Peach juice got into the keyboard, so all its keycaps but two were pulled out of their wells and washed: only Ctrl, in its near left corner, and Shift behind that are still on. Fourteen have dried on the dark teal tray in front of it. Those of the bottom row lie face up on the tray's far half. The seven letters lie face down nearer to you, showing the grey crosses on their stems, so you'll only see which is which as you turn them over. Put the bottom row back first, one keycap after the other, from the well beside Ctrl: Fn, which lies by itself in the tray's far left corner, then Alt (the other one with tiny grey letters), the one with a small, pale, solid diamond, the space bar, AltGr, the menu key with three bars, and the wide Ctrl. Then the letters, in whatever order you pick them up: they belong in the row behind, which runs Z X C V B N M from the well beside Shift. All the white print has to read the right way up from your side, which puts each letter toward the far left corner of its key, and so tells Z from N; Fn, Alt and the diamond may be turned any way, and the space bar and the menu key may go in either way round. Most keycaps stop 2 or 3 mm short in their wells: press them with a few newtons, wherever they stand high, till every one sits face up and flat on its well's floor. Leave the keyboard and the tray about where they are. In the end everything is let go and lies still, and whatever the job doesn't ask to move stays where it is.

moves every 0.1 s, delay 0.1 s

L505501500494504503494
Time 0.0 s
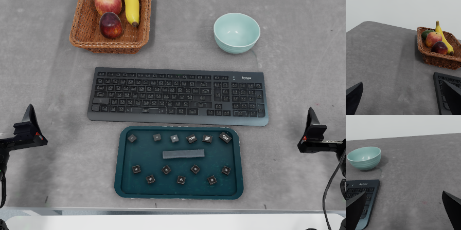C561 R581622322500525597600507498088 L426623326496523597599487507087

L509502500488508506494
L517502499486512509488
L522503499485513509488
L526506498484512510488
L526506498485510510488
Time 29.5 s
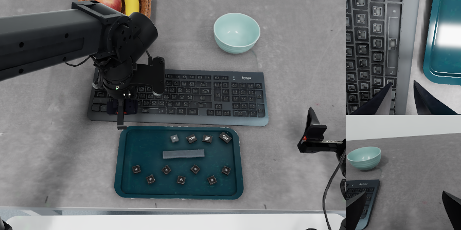C561 R581622322500525597600507498088 L479646332498600504502504400022

L532493480498492500500
L533496480499492500500
L531497482499492499500
L519498489499494499500
L515500491499494499500
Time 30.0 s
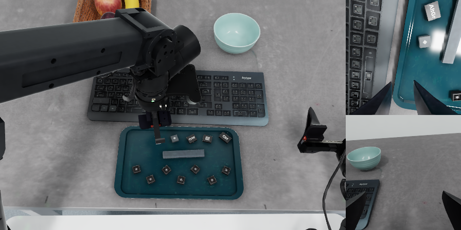C561 R581622322500525597600507498088 L492645324498600502512502401022

L516501492499494500500
L518502490499495500500
L515501492499496499500
L511501494499496499500
L507500496
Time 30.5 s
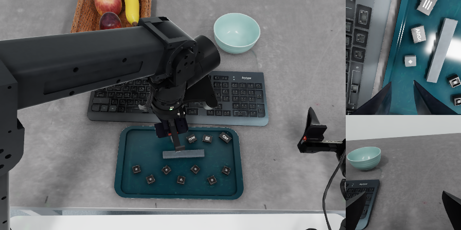C561 R581622322500525597600507498088 L498646321498600501518501402022

L505501498500497499500
L506503497500497499500
L507504497499496499500
L507505497499496499500
L506505498499496499500
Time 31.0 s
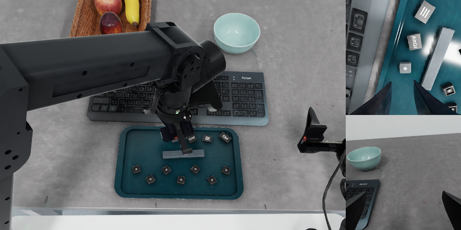C561 R581622322500525597600507498088 L500648319498600500524500403022

L505502499
L504500500
L503498500
L503498500
L502498500
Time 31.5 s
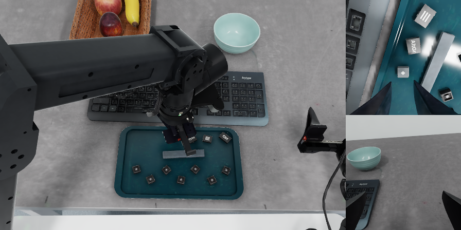C561 R581622322500525597600507498088 L501649319498600500526500403022

L502498500
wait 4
L501505500
L501509500
L500512501
L499512500
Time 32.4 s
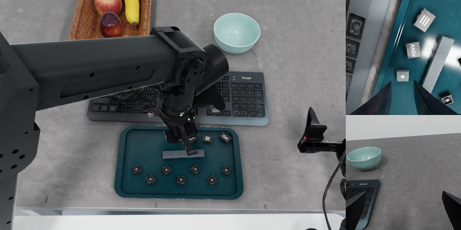C561 R581622322500525597600507498088 L502650319499600500526500403022

L500510500
L500507500
L499508500
L499509500
L499509500
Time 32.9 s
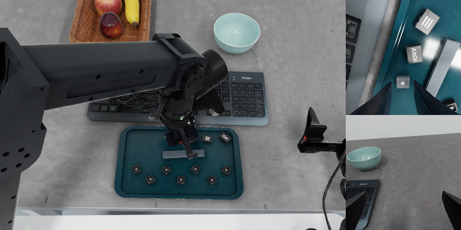C561 R581622322500525597600507498088 L502654319499600500526500403022

L499506500
L499503499
L498502499
L498503499
L499502500
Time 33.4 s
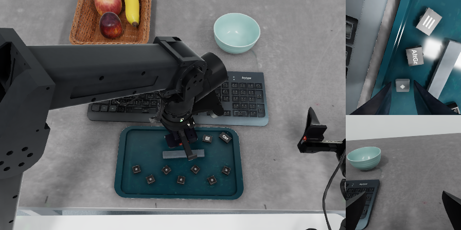C561 R581622322500525597600507498088 L502655319499600500526500403022

hold
hold
L500500500500500500494
L500500500500500500494
L500500500500500500489
L500500500500500500490
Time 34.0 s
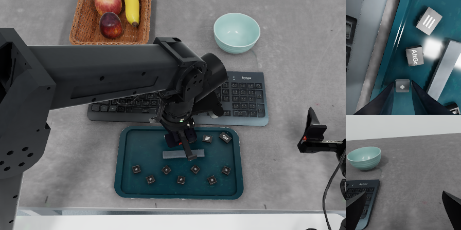C561 R581622322500525597600507498088 L502655319499600500526500403014

L500500500500500500492
L500500500500500500495
L500500500500500500495
L500500500500500500504
hold
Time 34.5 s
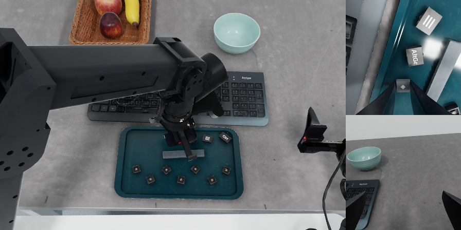C561 R581622322500525597600507498088 L502655319499600500525500403014

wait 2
L497493502501501499500
L495485504502502499500
L486480512505505498500
L477478518507508497500
L481485516506507498500
L480490518506507498500
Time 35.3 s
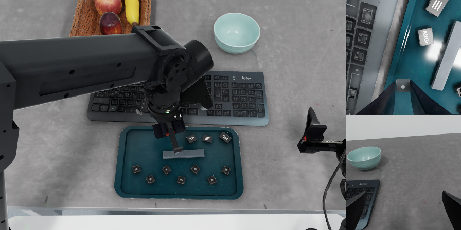C561 R581622322500525597600507498088 L495648324502600505519505402014

L476493520506508497500
L473492523506507497500
L474495523506507497500
L474498521506508497500
L476499520506508496500
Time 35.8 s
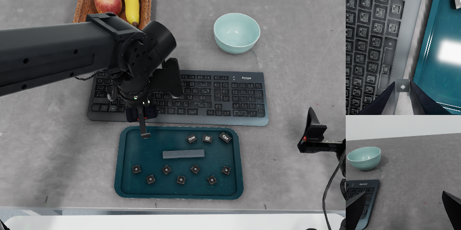C561 R581622322500525597600507498088 L482647333506599512510511401014

L487498514504506497500
L491500510504506497500
L491503508504506497500
L489503510504505497500
L492501509504504497500
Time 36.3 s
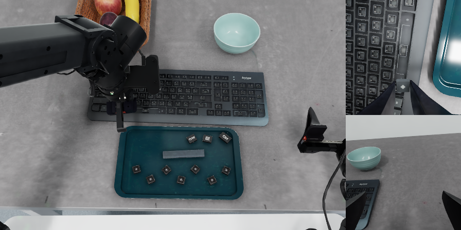C561 R581622322500525597600507498088 L475649339511598517501517401014

L494500507504504497500
L497499505503503498500
L498501504503504498500
L498502502504505497500
L497503502504505497500
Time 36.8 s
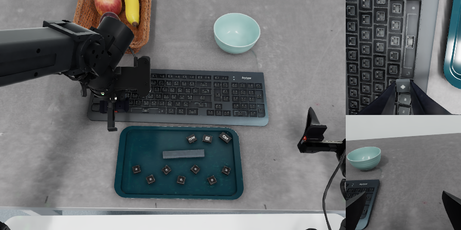C561 R581622322500525597600507498088 L472651340514597520496521402014

L498503503505505497500
L500501503504504497500
L501498503502502498500
L502496503
L502496502
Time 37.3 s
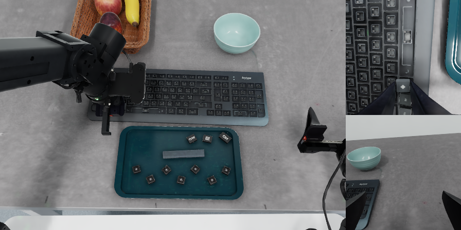C561 R581622322500525597600507498088 L472653340517596522493524403014

L501496502
L501497501
L501498501
L501498501
hold
hold
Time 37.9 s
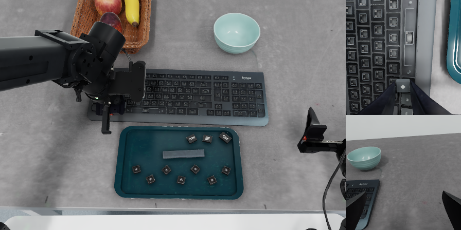C561 R581622322500525597600507498088 L472652341518596523493525403014

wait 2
L499503499
L498506498
L498506498
L499505498
L499504498
L498504497
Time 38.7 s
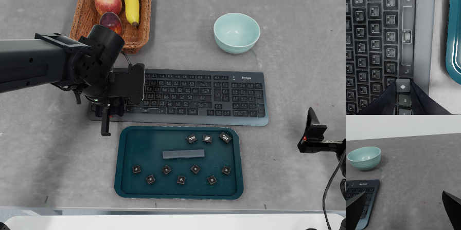C561 R581622322500525597600507498088 L471654340518596523493525403014

L498503497
L497502498
L496501499
L497501499
L499502499
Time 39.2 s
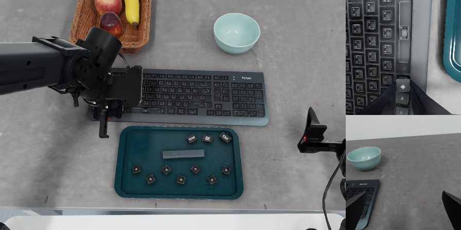C561 R581622322500525597600507498088 L470654340518596523493525403014

L499502499
L499502499
L499502499
hold
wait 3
L499501499500500500514
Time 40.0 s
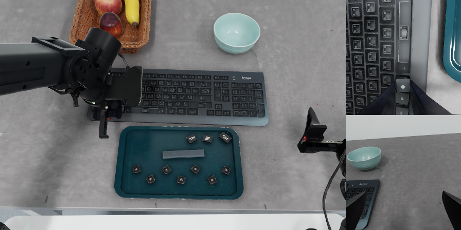C561 R581622322500525597600507498088 L470654340518595523493525403014

L499501499500500500506
hold
L501498502
L501498502
L500499502
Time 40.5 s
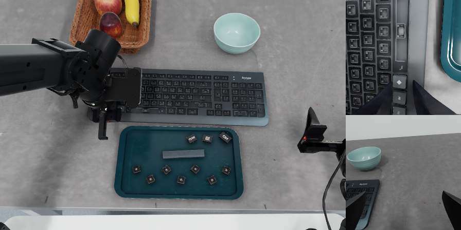C561 R581622322500525597600507498088 L470655339518596523493525403020

L500499501
L501498501495500506500
L502496501490499511500
L500498499486499515500
L497499495485498516500
L496501493490498511500
L496502493495499506500
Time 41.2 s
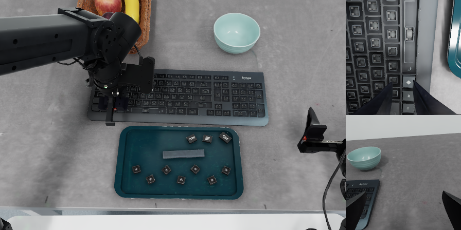C561 R581622322500525597600507498088 L470652340500600507491507401020

L497502496497499502500
L499501498
L499501498
L499502498
L500502499
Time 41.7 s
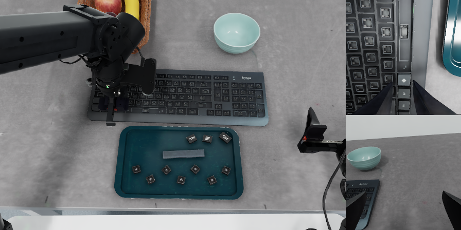C561 R581622322500525597600507498088 L470652339499600506491506401020

hold
hold
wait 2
L500501500500500500494
L501502500500500500494
L501505500500500500490
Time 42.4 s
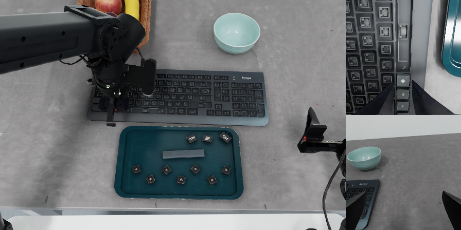C561 R581622322500525597600507498088 L470653339499600505491505400015

L501506500500500500492
L501507500
L500507499
L500505499
L500503500
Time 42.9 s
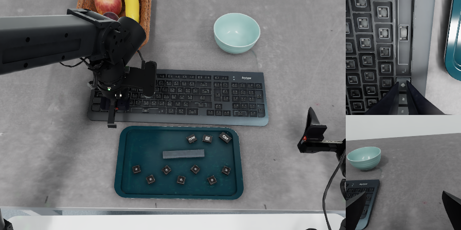C561 R581622322500525597600507498088 L470655339499600505492505400006

L500503500
L500503499
L500503500
L500503500
L500502500
L500502500
L503495497500500500517
L505488495500500500517
L513482487499499500510
L522476481
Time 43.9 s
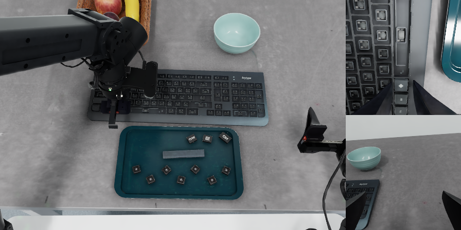C561 R581622322500525597600507498088 L472652337499600505492505400022

L528479477499499500500
L528484475499498500500
L522488479499497500500
L523489479499497500500
L526491478
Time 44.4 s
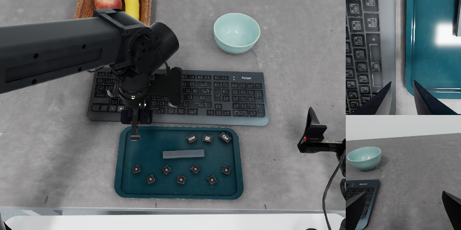C561 R581622322500525597600507498088 L485646327499600503494503400022

L525493479499498500500
L525496479
L525497479499497500500
L525498479
L514498488
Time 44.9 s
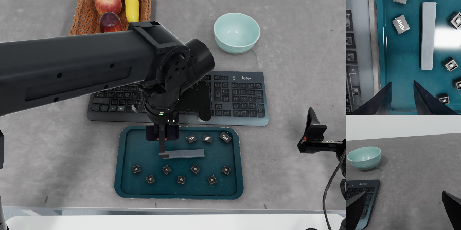C561 R581622322500525597600507498088 L498645317499600502495502400022

L511500492500498501500
L511501492
L512501490500499500500
L510500492
L509499495
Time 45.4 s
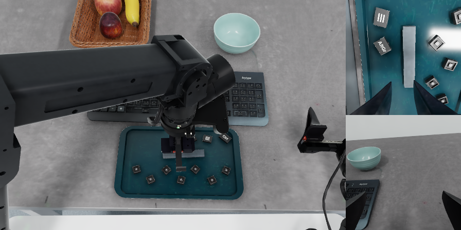C561 R581622322500525597600507498088 L503646312499600501497501400022

L507499497
L505501498500499500500
L505502498
L505503497500498500500
L506503497
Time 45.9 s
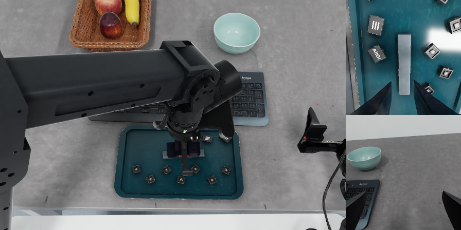C561 R581622322500525597600507498088 L505648310498600500499500400022

L505502499
L503500500
L502498500
L502498500
L501498500
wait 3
L501504501
L501509501
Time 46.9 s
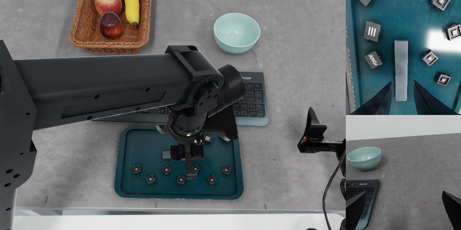C561 R581622322500525597600507498088 L507649310499600500500500400022

L501512501
L499512501
L499510501
L499508501
L498508500
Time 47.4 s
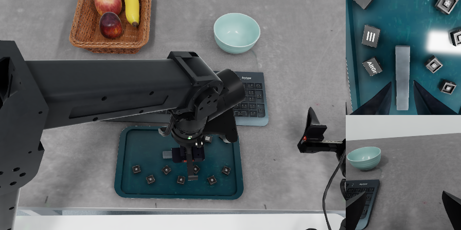C561 R581622322500525597600507498088 L507652310499600500500500400022

L498509500
L498508500
L498506501
L498504501
L498503500
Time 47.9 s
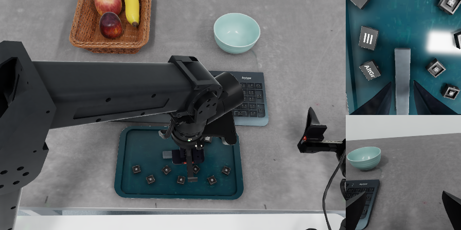C561 R581622322500525597600507498088 L507654310499600500500500400022

L498503500
L498503500
L498502500
hold
hold
hold
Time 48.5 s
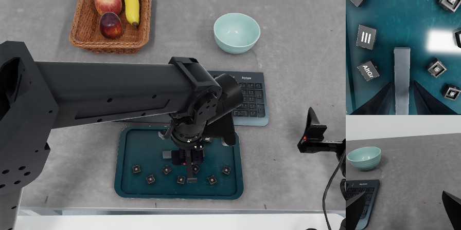C561 R581622322500525597600507498088 L507655310499600500499500400022

L500500500500500499494
L500500500500500499494
L501499500500500500489
L501498500500500499490
L501498500500500500492
L501499500500500500492
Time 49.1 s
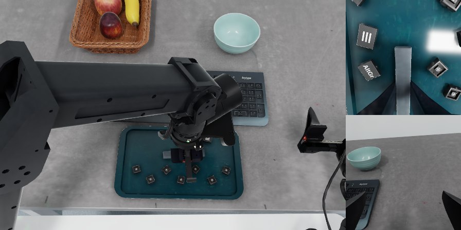C561 R581622322500525597600507498088 L506655310499600500499500400014

L500499499500500500495
L500500499500500500504
hold
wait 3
L498493503
L497486505501500499500
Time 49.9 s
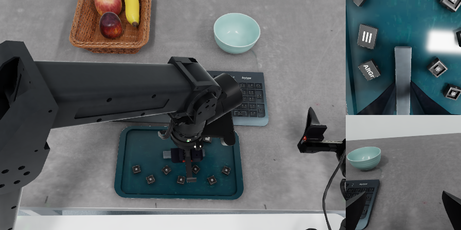C561 R581622322500525597600507498088 L506655310499600500499500400014

L491480515504502499500
L485479525506503499500
L488487521505502500500
L487492522504502500500
L484494526504503499500
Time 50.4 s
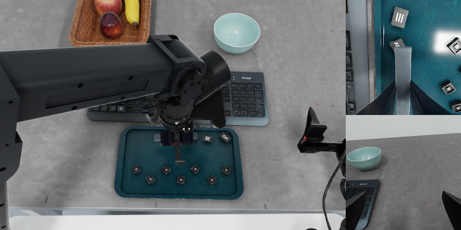C561 R581622322500525597600507498088 L501648318500600506498506400014

L482494530505502499500
L481497531506503499500
L482501528505504499500
L483501527505503499500
L490501518504502500500
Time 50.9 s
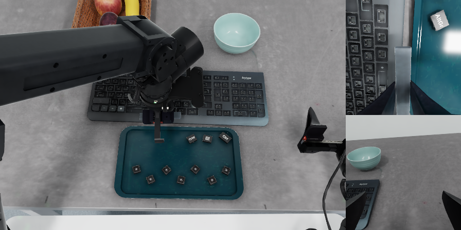C561 R581622322500525597600507498088 L492647332502599513496513401014

L492503514504502500500
L492505512503502499500
L491505514503502499500
L493504512503502499500
L495503509503502499500
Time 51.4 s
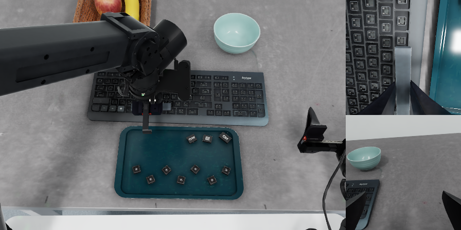C561 R581622322500525597600507498088 L488649338503598517493517402014

L497502507
L498503505503501500500
L497505504504501499500
L497506503504502499500
L498505505505502499500
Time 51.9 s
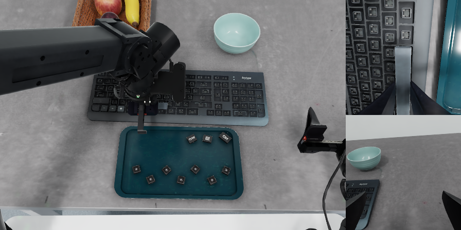C561 R581622322500525597600507498088 L486651339505598521492521403014

L499503505504501499500
L500501504
L501499503
L500499502
hold
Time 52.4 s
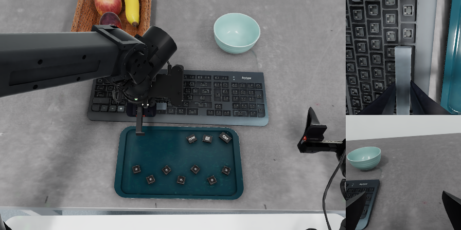C561 R581622322500525597600507498088 L486652340505597524491524403014

hold
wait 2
L499503499
L498506499
L498505499
L499503499
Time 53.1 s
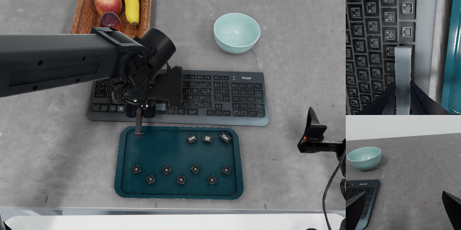C561 R581622322500525597600507498088 L485653340505597524491524403014

L499503498
L499502498
L499501498
L498500498
L497500499
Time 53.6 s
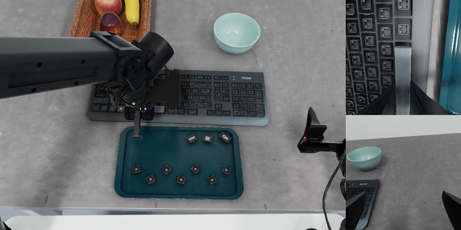C561 R581622322500525597600507498088 L484654339505597524491524403014

L498500499
hold
hold
hold
L499501500499500501514
L499501500499500501506
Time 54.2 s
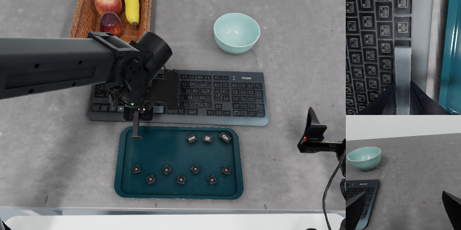C561 R581622322500525597600507498088 L484654339505597524491524403017

hold
hold
hold
hold
hold
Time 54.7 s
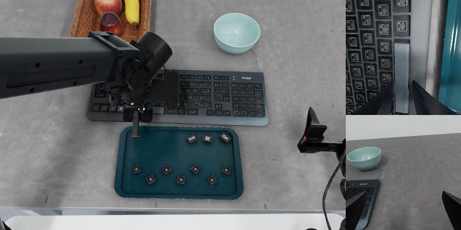C561 R581622322500525597600507498088 L484654339505597523491524403020

L501498500495500502500
L501496501490500503500
L501496499486500504500
L500498496484500505500
L499500494489500503500
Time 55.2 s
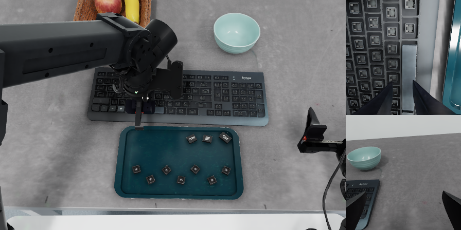C561 R581622322500525597600507498088 L484652340499600509491509401020

L498501493494500501500
L500500496
L501500498
L501500498
L501501497
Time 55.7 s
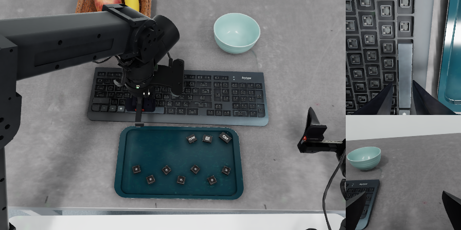C561 R581622322500525597600507498088 L484652339499600506491506401020

L500501498
hold
hold
hold
L501502500500500500494
L501503500500500500494
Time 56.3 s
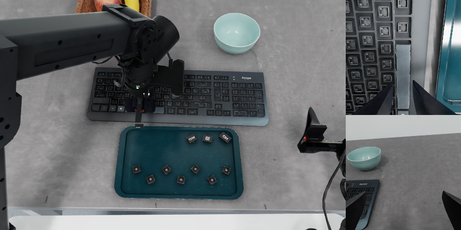C561 R581622322500525597600507498088 L484652338499600505491505401017

L501505500500500500490
L501506500500500500492
L501507501
L501506501
L501504501
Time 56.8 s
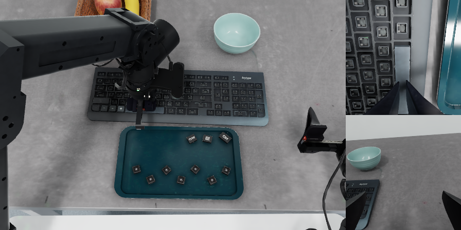C561 R581622322500525597600507498088 L484655338499600505491505401005

L501503501
L501503501
L501503501
L501503501
L501503501
L501502501
L501502501
L503495499501498500518
L504488498501497500518
L511481491500491500510
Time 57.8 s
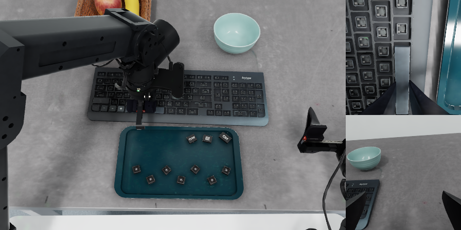C561 R581622322500525597600507498088 L484654338499600505492504400021

L518474486499487499500
L524476480499486500500
L526482477499485500500
L521488481499488500500
L521493481499488500500
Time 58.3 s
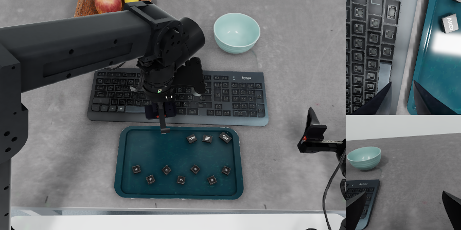C561 R581622322500525597600507498088 L496645329499600503510503401022

L522496481499488500500
L522496481499489500500
L519498485499489500500
L514501489500490500500
L511502491500491500500
